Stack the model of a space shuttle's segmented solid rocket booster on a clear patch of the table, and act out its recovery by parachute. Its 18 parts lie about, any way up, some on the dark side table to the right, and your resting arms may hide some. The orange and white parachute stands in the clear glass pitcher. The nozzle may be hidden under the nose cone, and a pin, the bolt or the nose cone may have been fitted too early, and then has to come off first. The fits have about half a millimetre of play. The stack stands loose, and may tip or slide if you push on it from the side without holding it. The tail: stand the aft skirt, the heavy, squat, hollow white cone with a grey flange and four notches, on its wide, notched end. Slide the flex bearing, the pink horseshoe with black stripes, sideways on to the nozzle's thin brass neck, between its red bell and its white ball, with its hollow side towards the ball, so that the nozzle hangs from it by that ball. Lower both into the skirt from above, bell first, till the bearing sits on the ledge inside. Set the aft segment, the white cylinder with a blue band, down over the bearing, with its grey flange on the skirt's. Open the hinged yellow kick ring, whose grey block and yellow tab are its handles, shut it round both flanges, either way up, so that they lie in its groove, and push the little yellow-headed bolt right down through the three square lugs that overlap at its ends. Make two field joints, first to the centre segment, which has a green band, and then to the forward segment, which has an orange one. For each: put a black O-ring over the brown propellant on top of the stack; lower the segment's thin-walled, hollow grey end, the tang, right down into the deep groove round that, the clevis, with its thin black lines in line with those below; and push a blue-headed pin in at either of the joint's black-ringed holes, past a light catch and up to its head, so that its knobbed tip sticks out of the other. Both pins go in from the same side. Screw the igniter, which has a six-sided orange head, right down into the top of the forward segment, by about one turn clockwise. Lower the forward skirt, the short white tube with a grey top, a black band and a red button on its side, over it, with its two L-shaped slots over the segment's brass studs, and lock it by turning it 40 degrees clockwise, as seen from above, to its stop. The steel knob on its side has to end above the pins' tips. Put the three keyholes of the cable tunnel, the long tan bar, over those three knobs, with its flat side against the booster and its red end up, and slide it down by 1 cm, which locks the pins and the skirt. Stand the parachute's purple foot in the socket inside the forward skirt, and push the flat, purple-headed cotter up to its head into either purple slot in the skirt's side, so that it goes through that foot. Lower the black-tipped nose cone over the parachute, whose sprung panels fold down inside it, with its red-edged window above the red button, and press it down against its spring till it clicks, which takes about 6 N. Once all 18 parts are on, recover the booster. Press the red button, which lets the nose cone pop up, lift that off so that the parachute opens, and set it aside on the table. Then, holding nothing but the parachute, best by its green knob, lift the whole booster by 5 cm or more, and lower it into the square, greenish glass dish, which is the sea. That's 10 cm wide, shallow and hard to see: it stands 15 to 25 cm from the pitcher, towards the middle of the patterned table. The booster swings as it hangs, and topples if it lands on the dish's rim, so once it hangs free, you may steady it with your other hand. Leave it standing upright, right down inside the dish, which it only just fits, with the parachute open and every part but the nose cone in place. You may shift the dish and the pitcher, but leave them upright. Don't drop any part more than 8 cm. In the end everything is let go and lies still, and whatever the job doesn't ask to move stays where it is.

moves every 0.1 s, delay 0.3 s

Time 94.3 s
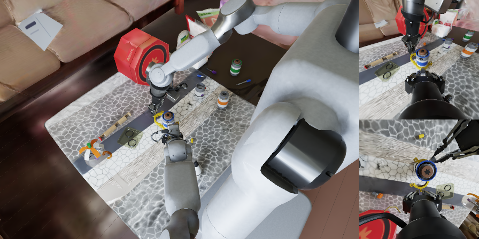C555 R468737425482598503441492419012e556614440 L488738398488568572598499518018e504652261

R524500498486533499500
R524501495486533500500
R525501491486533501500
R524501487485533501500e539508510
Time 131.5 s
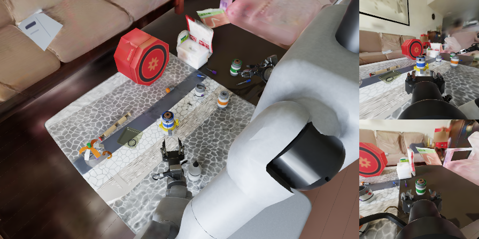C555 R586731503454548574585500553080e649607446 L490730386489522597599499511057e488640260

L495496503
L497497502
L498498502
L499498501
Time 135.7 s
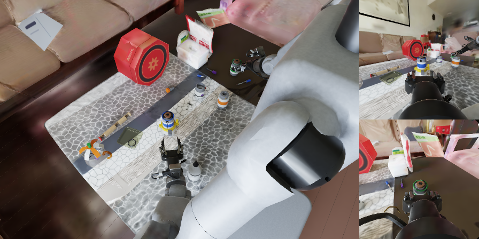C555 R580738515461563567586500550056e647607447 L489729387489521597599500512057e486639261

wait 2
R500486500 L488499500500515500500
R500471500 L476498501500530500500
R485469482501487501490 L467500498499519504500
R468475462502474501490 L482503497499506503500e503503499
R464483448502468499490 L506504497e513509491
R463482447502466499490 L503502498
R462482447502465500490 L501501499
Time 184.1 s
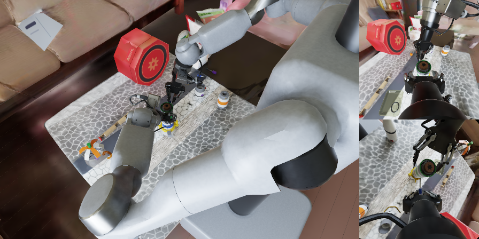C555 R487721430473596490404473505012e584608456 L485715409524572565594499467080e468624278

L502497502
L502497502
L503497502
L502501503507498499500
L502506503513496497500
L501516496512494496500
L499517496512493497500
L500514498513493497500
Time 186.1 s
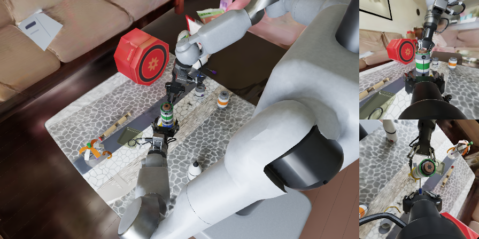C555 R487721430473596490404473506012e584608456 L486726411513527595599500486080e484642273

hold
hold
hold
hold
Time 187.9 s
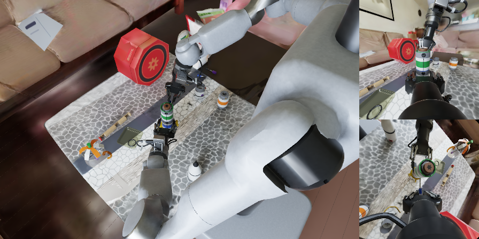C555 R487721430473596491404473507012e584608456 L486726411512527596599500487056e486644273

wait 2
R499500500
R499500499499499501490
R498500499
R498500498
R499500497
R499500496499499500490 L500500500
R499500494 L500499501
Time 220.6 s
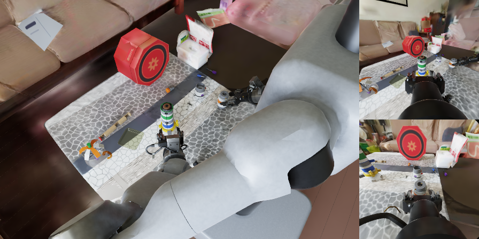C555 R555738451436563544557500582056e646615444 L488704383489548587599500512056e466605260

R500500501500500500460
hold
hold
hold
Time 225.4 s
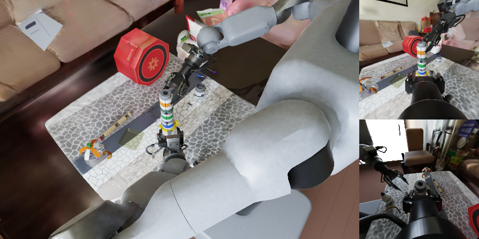C555 R484692408441563449435501576056e611612457 L489704383489548587599500512056e466605260

R500507499
R500504499
hold
hold
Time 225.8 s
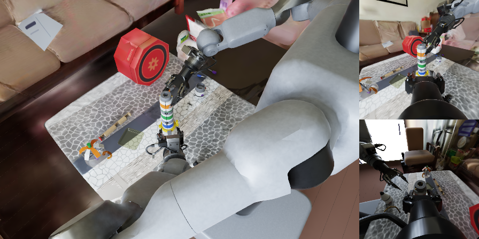C555 R484694408441563449435501576056e610612457 L489704383489548587599500512056e466605260

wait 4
R501500500500500501520
R500500500500500501520
R500499501501500500518
R499498502501500500506
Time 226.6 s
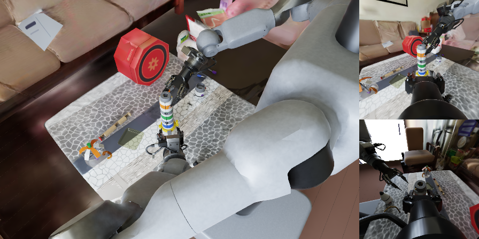C555 R484694407441563449435501576057e610613457 L489704383489548587599500512056e466605260

R508487510
R518477518
R522471524
R522471522501499501500
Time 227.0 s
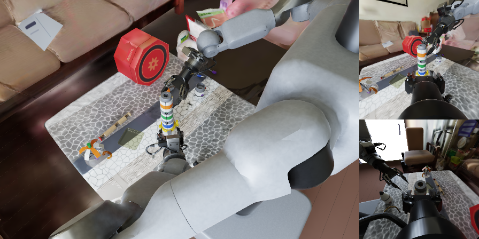C555 R485694408442563449435501576075e613611457 L489704383489548587599500512056e466605260

R522490530508489502500
R521508540516481504500
R520522550520477504500
R520526552522475504500
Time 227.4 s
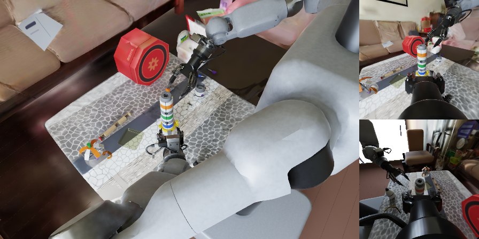C555 R496686420446566448427493568075e619604458 L489704383489548587599500512056e466605260

R519528553523475504460
R520528552522474504460
R520528551522474504469
R520528553522475504488
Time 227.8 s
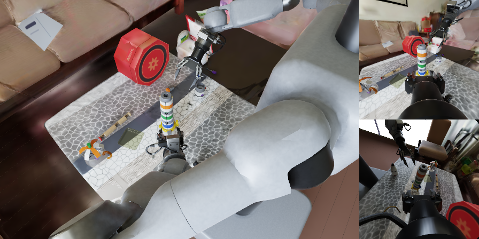C555 R504696437458577452410473535065e616602459 L489704383489548587599500512056e466605260

R520527551522475504500
R520526550522474504500
R520526548521474504500e495494502
R521527548521474504500e496493502
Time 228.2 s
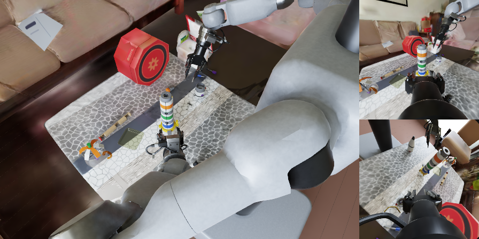C555 R512708458469589465408463487034e613601460 L489704383489548587599500512056e466605260

R522527549522474504500
R522526549522474504500
R524528548521474503500
R524529548521475503500e496493502
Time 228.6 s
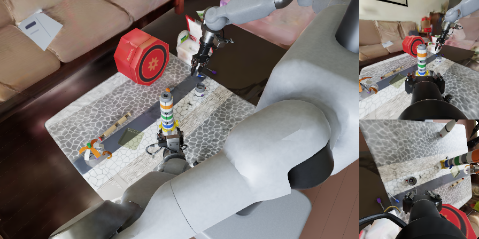C555 R520720481473595487429471436034e611600460 L489704383489548587599500512057e466605260

R521525542519478503500e494492502
R518519538517480503500
R512513528512486502500
R511511519508491501500
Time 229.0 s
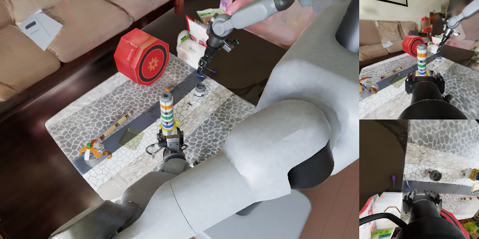C555 R527730497470595503455489411034e611600461 L489704383489548587599500512057e466605260

R503505508503496501500
R503501503
hold
hold
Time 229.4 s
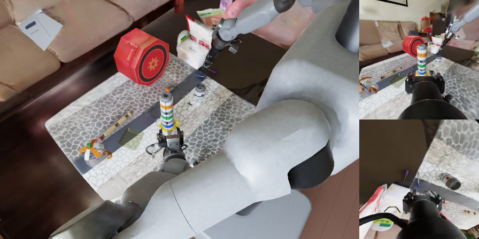C555 R531734505467594510470499405034e610601460 L489704383489548587599500512057e466605260

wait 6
R497511502
R495520504
R496522504501501500500
R498518505
R497514504
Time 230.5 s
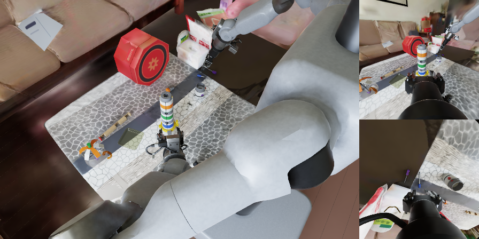C555 R529738505466594509470498405034e608603460 L489704383489548587599500512057e466605260

R495511503
R497507503
R498506502
R497506501
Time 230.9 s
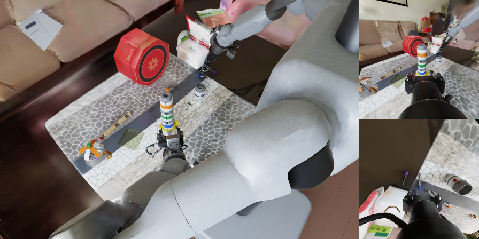C555 R528743506466594510469499405034e603607459 L489704383489548587599500512057e466605260

R496507501
R496508501
R497508502
R498505501
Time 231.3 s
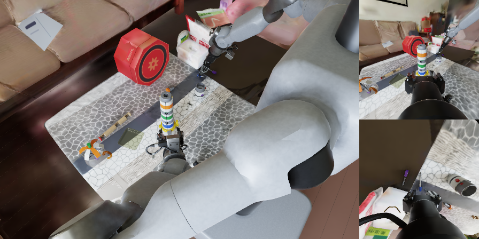C555 R527746507466594511469499405034e601610458 L489704383489548587599500512057e466605260

R499502501500500500466
R498501500500500500466
R498501500500500500478
R499501500500500500489
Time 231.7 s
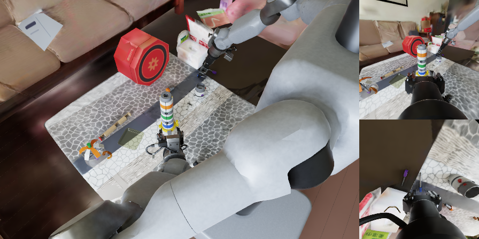C555 R527748507467594511469499405023e599611457 L489704383489548587599500512057e466605260

R500501500500500500489
R500501499500500500489
hold
hold
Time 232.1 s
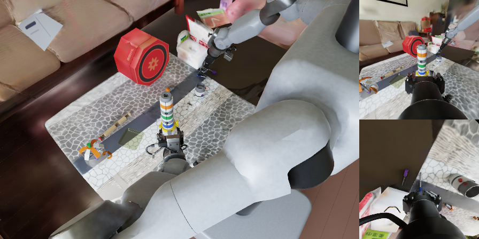C555 R527748508467594511468499405012e599611457 L489704383489548587599500512057e465606261

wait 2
R500487499 L498504517501502500524
R500473499 L495508533501504500524
R493458493495506508490 L492508544502505500517
R488453482490512515490 L490507544502504501500
R487452475486517520490 L492509538501503501500
R482449471485519523490 L494509533
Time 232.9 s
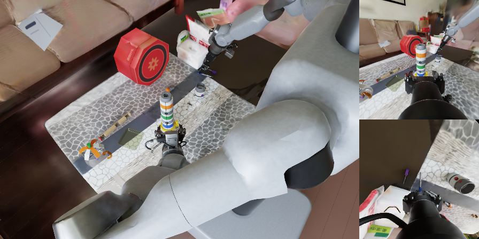C555 R526736506461592508462492408012e609605459 L488708395494547588600499507080e464610269

R483453468485519523490 L495510529
R483457464484518523490 L497510527
R479464461485517522490 L499507516
R478469459485517521490e519496494 L498502506
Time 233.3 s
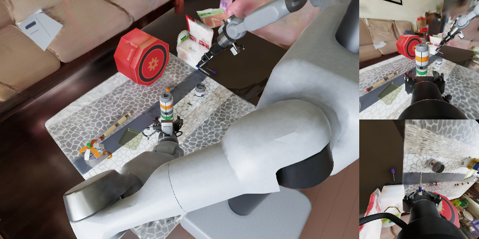C555 R521718497438579505447463424012e624599459 L486712406496547588600500505080e463614278

R474477453485517521490 L499501502501500500460
R473484451486517520490 L500500503501500500460
R470493444485516519490 L500500503500500500460
R464495442486515520490 L500499502500500500460
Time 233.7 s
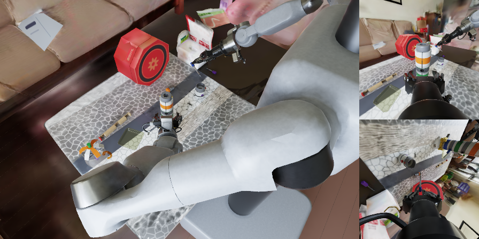C555 R512705483418556511447432450012e633599456 L485714410496547588600500505070e463616283

R464499442486515520490 L500499502500500500460
R465500443486515519490 L500499502500500500460
R470500451488514516490 L500499502
R474500458490512514490 L500499502
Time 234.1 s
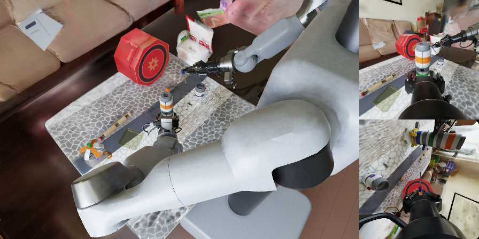C555 R499702462409534523461411478012e629611453 L485714410496547588600500505056e463616283

R482500473493509510490 L500499502
R488502482495506507490 L500499502
R495501496498503503490
R498501498
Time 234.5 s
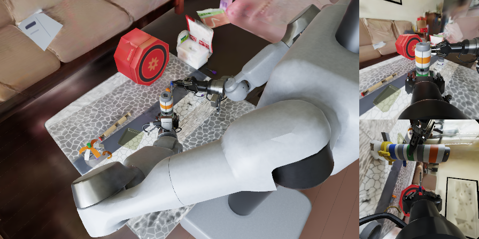C555 R488702443408520534478402498012e621628447 L485714410496547588600500505056e463616283

R500500503
R499499502
R499498502
R499498502
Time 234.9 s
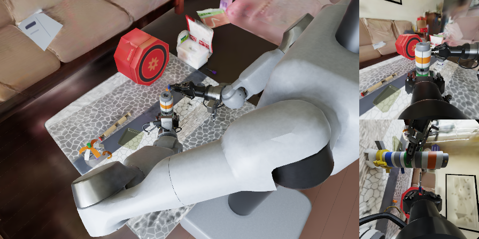C555 R487703442409518536481402501012e619633444 L486714410496547588600500505056e463616283

R499499502
R499499502
R499499502
R499499502
R499499502
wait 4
Re510508491
Re519515482
R503502500e522519477
R503502500e521519475
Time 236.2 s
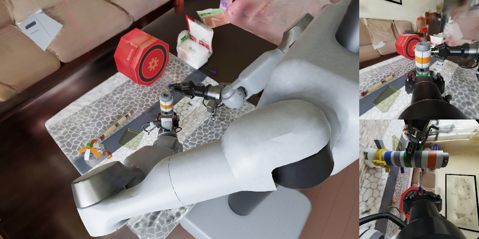C555 R486702442408517536481402499012e622635441 L486714410496547588600500505056e463616283

R502502500e519519473
R502502500e518518472
R503502500e516517471
R503502501e515517470
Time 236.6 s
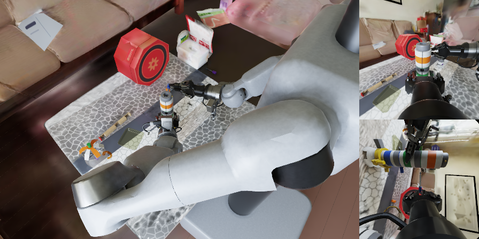C555 R486702442408518536481402499012e630642432 L486714410496547588600500505056e463616283

R502502500e512517469
R502501501e510516468
R502501501e509515467
R503501501e507515466
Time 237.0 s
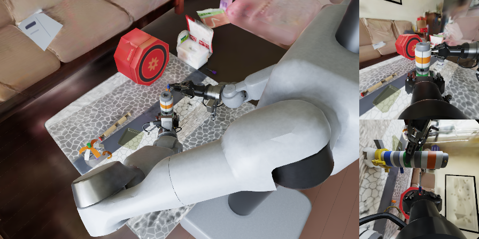C555 R486702442408518536481402499012e635648421 L486714410496547588600500505056e463616283

R502501501e505514466
R502501501e503513466
R502501501e501512466
R503502501e499511465
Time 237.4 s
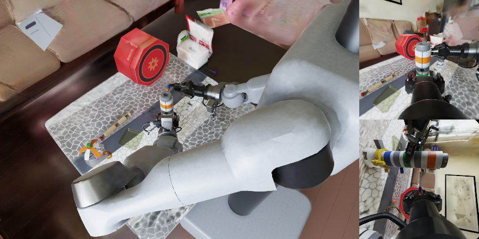C555 R486702442408518536481402499012e638654408 L486714410496547588600500505056e463616283

R503502501e497510464
R503502501e495509465
R502502501e493509465
R502501502e491508465
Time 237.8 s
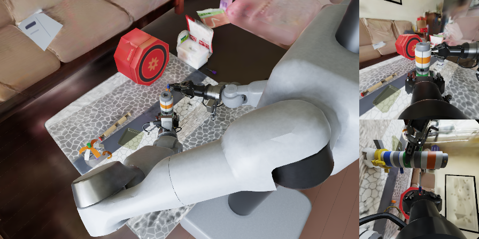C555 R486702442408518536481402499012e637659394 L486714410496547588600500505056e463616283

R503501502e490506466
R503502502
R502501501
hold
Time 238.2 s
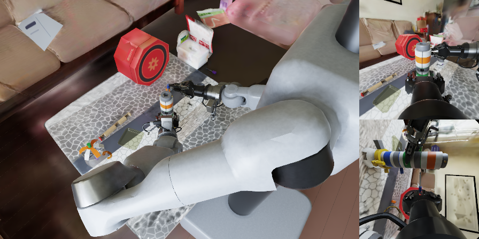C555 R486702442408518536481402500012e635662381 L486714410496547588600500505056e463616283

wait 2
R501502497
R501503494
R501502494
R501502493e508497515
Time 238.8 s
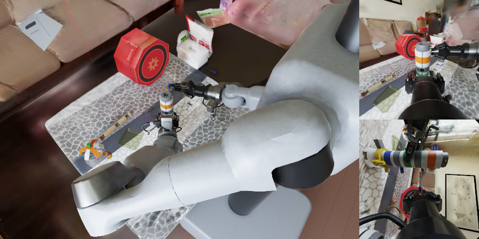C555 R487702442409518537481402500012e634662378 L486714410496547588600500505056e463616283

R501502493e509496518
R499501494
R498500496
R500499499
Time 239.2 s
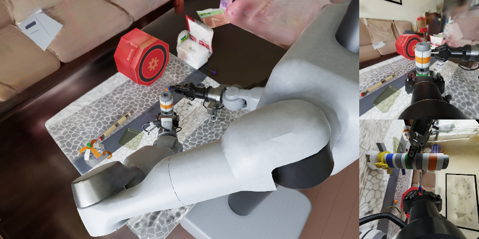C555 R488704440409518537480402500012e636661380 L486714410496547588600500505056e463616283

R500500499e503498511
Re504497513
R498499498
R499499496
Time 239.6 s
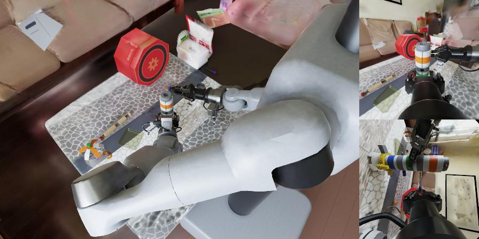C555 R488704439409518537481402501012e637661382 L485714410496547588600500505056e463616283

R499499496
R499499495
R499500494e503498507
R500500493e503498508
